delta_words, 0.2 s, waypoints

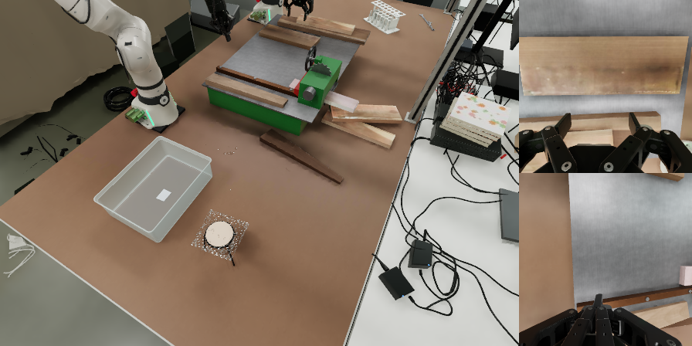R -143 636 1206, 27 95 -15, 84 -31 -45, 0. L 183 690 1500, -3 100 1, -87 -3 49, 87. Camera 868, -1 80 60, 100 1 0

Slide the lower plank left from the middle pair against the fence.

R right 0 tipaway 0 open 1 L left 1 down 9 near 2 tipnear 1 tipright 2 open 1
